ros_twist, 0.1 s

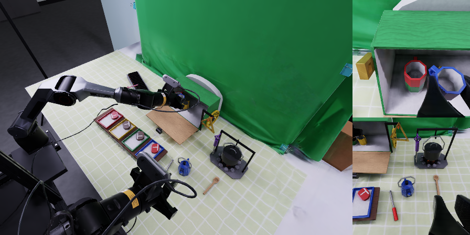R 251 -289 218, 83 2 -56, 3 -100 1, 20. L 563 4 117, 84 5 -54, 5 -100 -1, 32. Camera 125 -444 698, 45 48 -75, 74 -68 0

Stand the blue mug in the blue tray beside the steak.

right_twist: {linear: {x: 0.000, y: 0.000, z: 0.000}, angular: {x: 0.00, y: 0.00, z: 0.00}}
right_gripper: {position: 0.020}
left_twist: {linear: {x: -0.141, y: -0.022, z: -0.004}, angular: {x: 0.06, y: 0.28, z: -0.40}}
left_gripper: {position: 0.021}
